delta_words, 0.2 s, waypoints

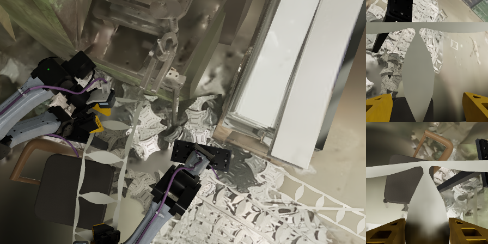R -266 1090 -156, -65 67 36, 15 -35 92, 36. L -245 1058 191, 56 62 -55, -15 -57 -81, 62. Camera 1969, 0 98 17, 100 0 0

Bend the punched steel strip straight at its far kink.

R right 0 close 36 L right 16 down 12 near 2 tipaway 5 ccw 3 tipright 1 open 1
